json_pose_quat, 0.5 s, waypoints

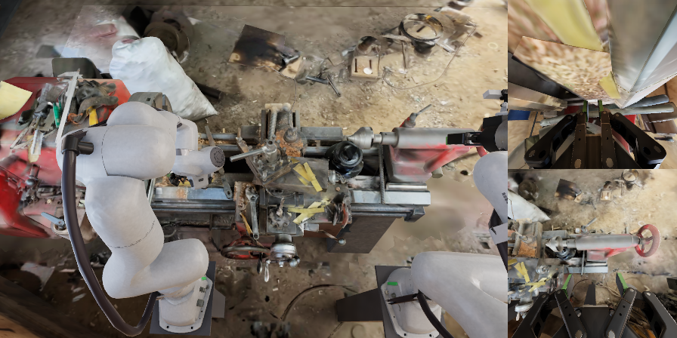R 353 -436 404, 51 -1 -86, 1 -100 2, 88. L 422 495 14, 18 65 -74, -97 25 -1, 23. Camera -117 126 1129, 45 3 -89, 3 -100 -2
{"right": {"position": [0.353, -0.436, 0.404], "rotation": [0.007, 0.965, 0.006, 0.262], "gripper": 0.088}, "left": {"position": [0.422, 0.495, 0.014], "rotation": [0.290, -0.571, 0.736, 0.219], "gripper": 0.023}}

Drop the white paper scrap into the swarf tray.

{"left": {"position": [0.417, 0.491, 0.023], "rotation": [0.288, -0.565, 0.740, 0.225], "gripper": 0.000}}
